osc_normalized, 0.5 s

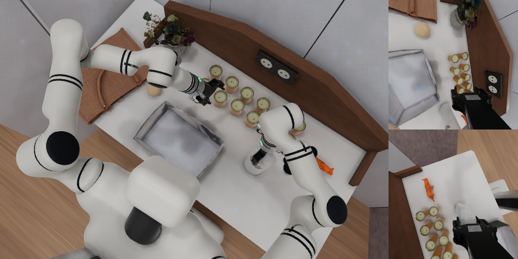R 348 -134 178, -2 -8 -100, -95 30 -1, 53. L 419 111 206, 40 -26 -88, 87 -20 45, 61. Camera 76 -66 1118, 22 17 -96, 59 -81 -1

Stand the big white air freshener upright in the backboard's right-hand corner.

[0.151, -0.138, 0.342, -0.015, -0.082, 0.019, -0.23, 0.000, 0.000, 0.000, 0.000, 0.000, 0.000, -0.99]
